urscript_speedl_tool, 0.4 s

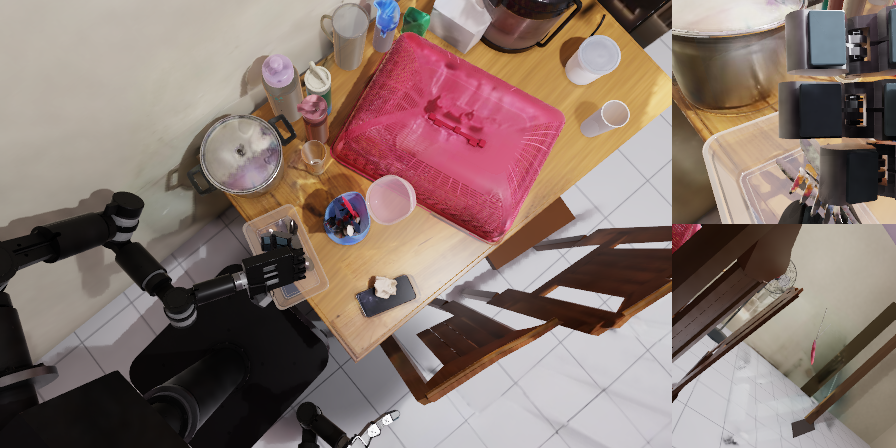R 182 1101 -403, 65 35 67, -71 -1 70, 114, tips -112 -40 144, -162 -174 130, -136 -195 131, -109 -214 123. L -181 1158 56, -42 72 55, 69 -14 71, 0, tips -112 75 122, -89 84 100, -54 88 105, -34 107 98. Camera 1286, 0 99 12, 100 0 0

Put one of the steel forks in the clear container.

speedl(in_tool([0.000, 0.000, 0.000, 0.00, 0.00, 0.00]), a=5) # right
rq_move(0) # right
set_thumb([0.000, 0.000, 0.000]) # right
set_index([0.000, 0.000, 0.000]) # right
set_middle([0.000, 0.000, 0.000]) # right
set_ring([0.000, 0.000, 0.000]) # right
speedl(in_tool([-0.050, -0.002, -0.012, -0.10, -0.06, 0.10]), a=5) # left
rq_move(255) # left
set_thumb([0.000, 0.000, 0.000]) # left
set_index([0.000, 0.000, 0.000]) # left
set_middle([0.000, 0.000, 0.000]) # left
set_ring([0.000, 0.000, 0.000]) # left
